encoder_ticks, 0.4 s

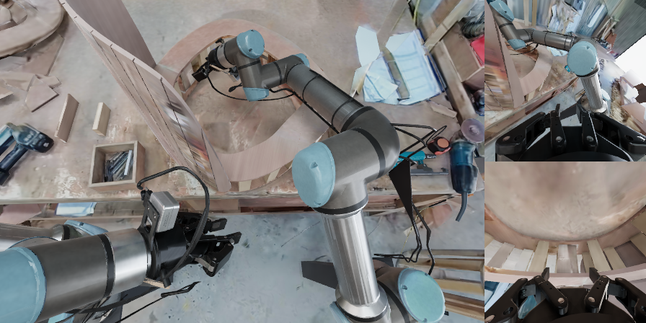R joints 112 -36 57 -151 -66 -27, 783 123 161, 38 60 -70, -84 54 0, 88. L joints -9 -123 125 -135 -71 -236, 152 16 407, 21 -69 -69, -64 -63 44, 40. Camera 115 -3 873, 36 -3 -93, -4 -100 2
3318,1638,2702,332,1302,1743,88,1945,648,3469,511,1236,-635,40

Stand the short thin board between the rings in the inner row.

done
